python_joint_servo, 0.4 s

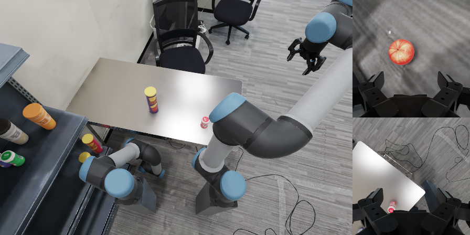R joints -225 -85 65 -70 -90 17, 452 -512 514, 0 0 -100, -88 -47 0, 85. L joints -202 51 41 -188 -58 -50, 443 357 -715, 28 47 -84, 53 -80 -27, 85. Camera -160 -2 1124, 49 1 -87, 2 -100 0
right.servo_j([-3.926, -1.485, 1.138, -1.225, -1.571, 0.295])
right.gripper.move(0.085)
left.servo_j([-3.533, 0.896, 0.713, -3.276, -1.004, -0.879])
left.gripper.move(0.085)

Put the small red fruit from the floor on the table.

left.servo_j([-3.119, 0.840, 0.583, -3.148, -1.487, -0.508])
